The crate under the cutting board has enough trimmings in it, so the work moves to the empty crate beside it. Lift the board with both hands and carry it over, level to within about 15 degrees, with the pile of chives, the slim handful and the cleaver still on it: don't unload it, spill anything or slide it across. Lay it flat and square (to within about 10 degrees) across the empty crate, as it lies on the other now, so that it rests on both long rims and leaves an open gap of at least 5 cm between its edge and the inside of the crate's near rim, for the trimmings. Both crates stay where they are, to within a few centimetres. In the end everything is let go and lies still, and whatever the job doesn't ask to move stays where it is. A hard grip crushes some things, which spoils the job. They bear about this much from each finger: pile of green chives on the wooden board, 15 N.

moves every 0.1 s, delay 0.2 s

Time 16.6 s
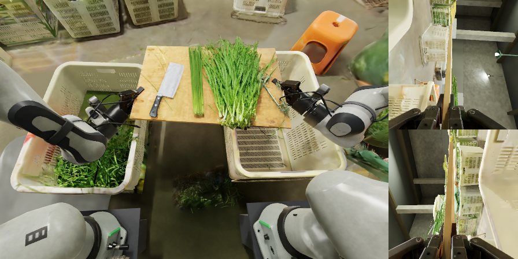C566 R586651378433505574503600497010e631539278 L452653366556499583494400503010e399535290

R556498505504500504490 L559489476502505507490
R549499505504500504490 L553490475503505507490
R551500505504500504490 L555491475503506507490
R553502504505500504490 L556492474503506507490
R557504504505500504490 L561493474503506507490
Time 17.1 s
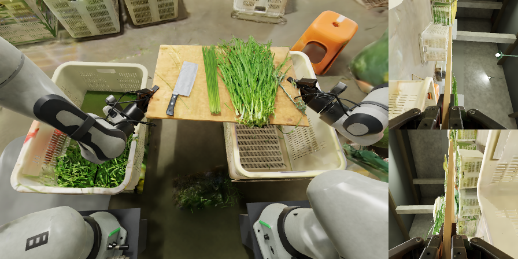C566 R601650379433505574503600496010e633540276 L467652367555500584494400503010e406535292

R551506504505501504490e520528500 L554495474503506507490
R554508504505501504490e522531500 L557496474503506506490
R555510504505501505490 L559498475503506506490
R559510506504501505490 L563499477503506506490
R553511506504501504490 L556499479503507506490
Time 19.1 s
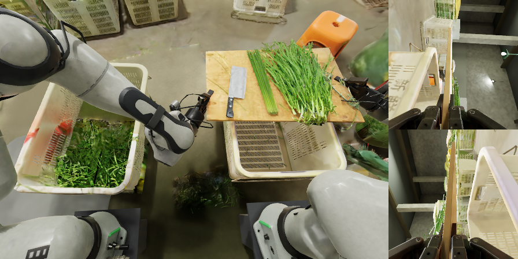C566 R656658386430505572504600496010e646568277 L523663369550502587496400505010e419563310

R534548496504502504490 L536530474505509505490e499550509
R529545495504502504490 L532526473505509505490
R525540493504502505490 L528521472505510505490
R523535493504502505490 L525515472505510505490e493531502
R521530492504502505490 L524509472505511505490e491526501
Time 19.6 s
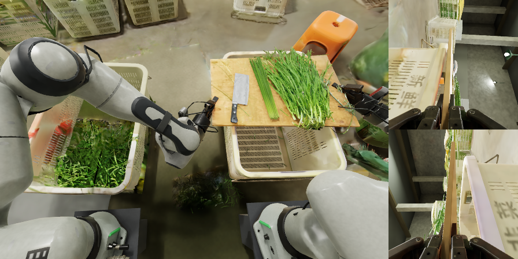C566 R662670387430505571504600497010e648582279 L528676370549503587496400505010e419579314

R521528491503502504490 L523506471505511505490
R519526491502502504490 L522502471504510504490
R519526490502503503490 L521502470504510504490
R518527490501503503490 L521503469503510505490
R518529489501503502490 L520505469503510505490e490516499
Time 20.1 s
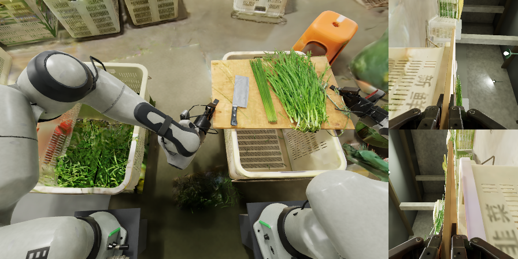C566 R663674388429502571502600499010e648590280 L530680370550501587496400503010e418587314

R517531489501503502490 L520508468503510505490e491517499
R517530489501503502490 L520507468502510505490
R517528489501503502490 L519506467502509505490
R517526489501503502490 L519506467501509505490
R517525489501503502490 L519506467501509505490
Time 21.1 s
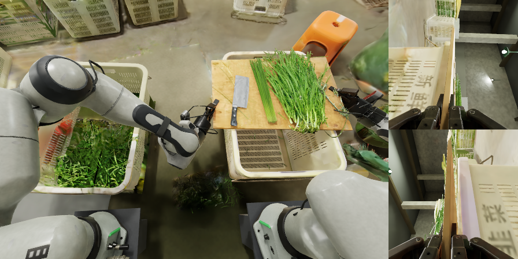C566 R663675388429501570501600500010e648594280 L530681370551499586497400501010e416590314

R514524491501504502490 L516506472499506503490
R512522492501504502490 L514506474498506502490
R510520493502503502490 L512506477498505502490
R508516495502503502490 L510507480498504502490
R505511498 L507507484498503502490
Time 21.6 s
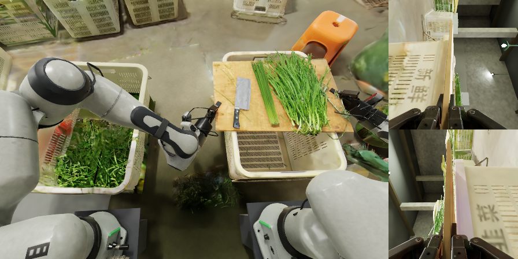C566 R666679386430502571501600499010e648597279 L533681367554499584499400499010e415592314

R503507500 L505507488498503501490
R501507502 L503508491
R501507502 L502508493
R501507502 L502508493
R501507502 L502508493
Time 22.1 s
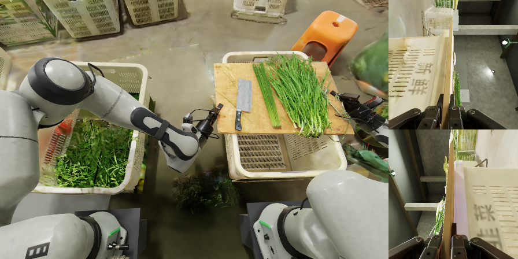C566 R667680385430498571499600501010e647602278 L534680364556499583499400500010e415592314

R501507502 L502508493
R501507502 L502508493
R501507502 L502508493
R501507502 L502508493
R501507502 L502508493
R501507502 L502508493
R501507502 L502508493
R501508502498502499521 L502508493499502501520
R501508502498502499521 L502508493499502501520
R501509502498502499540 L502509493499502501540
R496513500497501499534 L498505502500499500532
R488520500497499499540 L494501514502497500540
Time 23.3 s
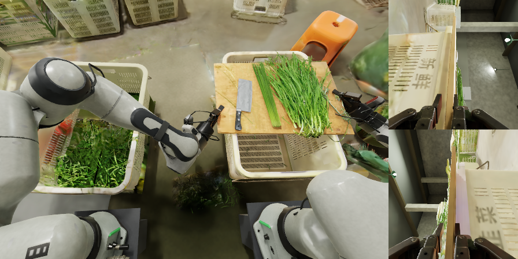C566 R670678385432497573499600503031e648602278 L536683359559502581500400502031e415592314

R482523501497498499532 L492499519503496500530
R481524502497498499535 L492498522503496500534
R481524502497498499523 L492496524504496499522
R487524501496499499513 L487493525504496499513
R493523500495500498500 L482491526504495499500
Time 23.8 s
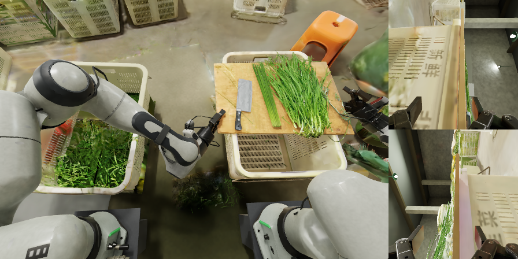C566 R672677385433497574499600503087e648602277 L537686355560505580502400505087e416593314

R502521499494502497500 L474488526505495498500
R511521497493504497500 L467485524505495498500
R518515494492507496500 L459478522504495498500
R522509491491510496500 L453470520504494497500
R516497489492510496500 L455456519505494497500
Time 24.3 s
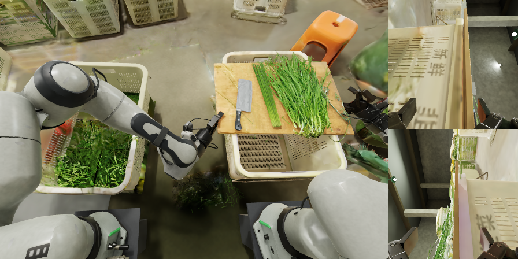C566 R677677385436499576500600502088e649602276 L535688354561505579503400505087e415593313

R506486487492508497500 L460446518505495498500
R493477486492504498500 L468439518506496499500
R483473486492501498500 L475433518506497500500
R477476487493499498500 L479436520506496500500
R474481488493499498500 L481443521505496500500e483453492
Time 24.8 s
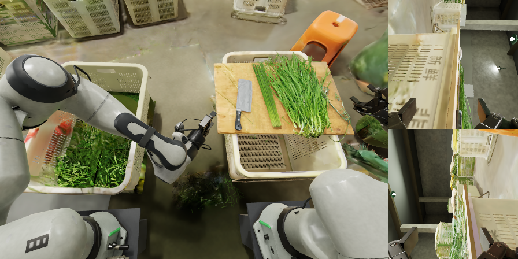C566 R691666382446500584501600500088e651591272 L526678350560504580500400505087e405588312

R473496490493499498500e494451503 L481459524504495501500e488463493
R473509491493500498500e494464504 L481473526503494502500
R473519492493500498500 L480483528502494502500
R474524493493499498500 L481487529502494501500
R475525494494499497500 L482488530502494501500
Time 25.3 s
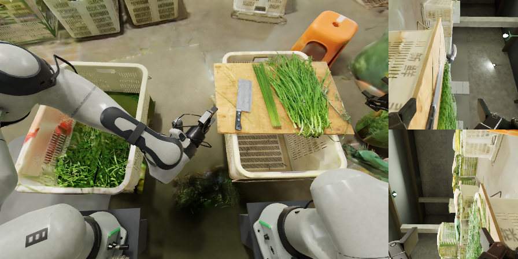C566 R691655380446501584501600500088e652579270 L526667348561502579499400503087e400580310

R476524495494499497500 L483487530502494501500
R477521496494499497500 L485487528503494501500
R477518496495499499500 L490488522503496500500
R478515496496498501500 L495492513
R481514496498499503500 L499497505
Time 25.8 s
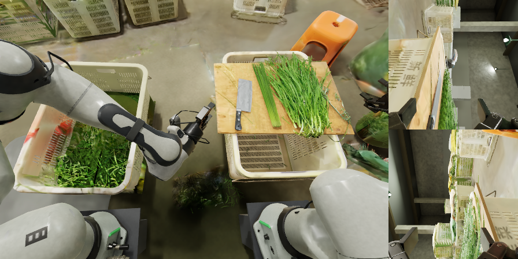C566 R689657380446506584506600496088e651576271 L522665354557502582501400501087e399577310

R486512496499499504500
R492509497500500503500 L503503498
R498505498 L503504497
L502504498
R504499501 L501504499
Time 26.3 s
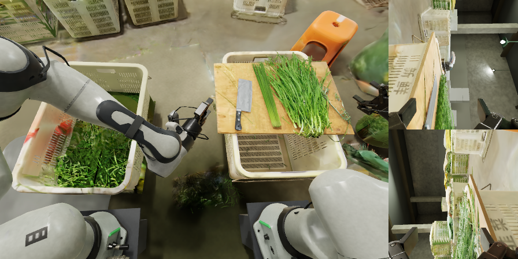C566 R684661378445508583504600493088e650573272 L521663356557500582500400500087e400575310

R504498501 L499503500
R504499501 L499502501
R503499501 L499502501
R503499502 L500501501
R502499502
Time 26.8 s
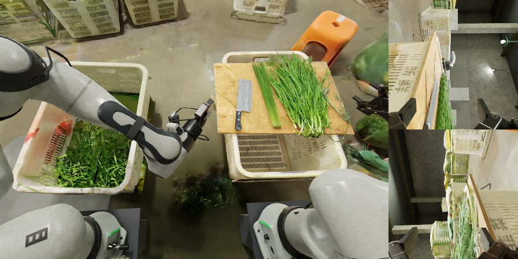C566 R684661378445508583504600493088e650573272 L521664355557501582500400500087e401575310

R501499502
hold
hold
hold
hold
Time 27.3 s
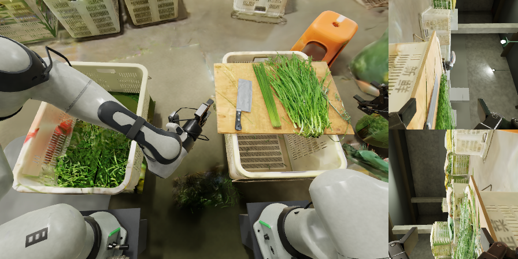C566 R685660379445507583504600494088e651574271 L521664355557501582500400500087e401575310

hold
hold
hold
hold
hold
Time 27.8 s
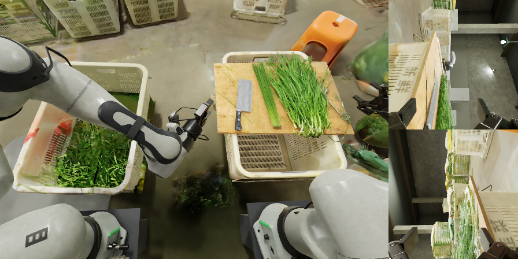C566 R685661379445507584504600495088e651574271 L521664356557501582500400501087e401575310

hold
hold
hold
hold
hold
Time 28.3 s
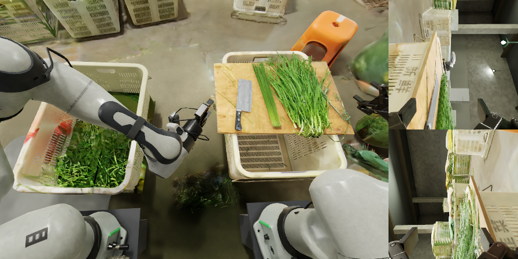C566 R685661379445506584504600495088e651574271 L521664356557501582500400501087e401576310

hold
hold
hold
hold
hold
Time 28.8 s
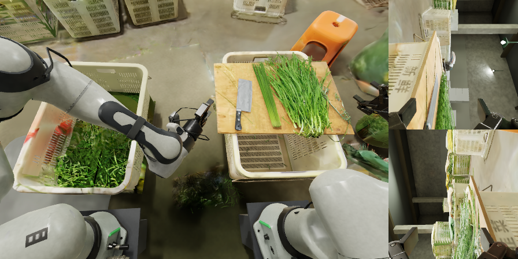C566 R685661379445506584504600495088e651574271 L521664356557501582500400501087e401576310

hold
hold
hold
hold
hold
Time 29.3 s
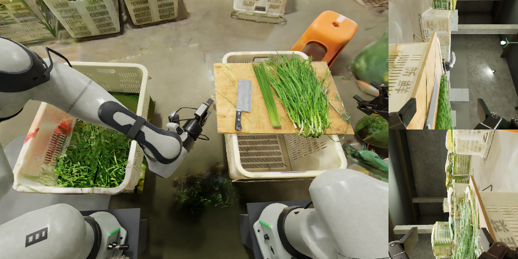C566 R685661379445506584504600495088e651574271 L521664356556501583500400501087e400576310

done
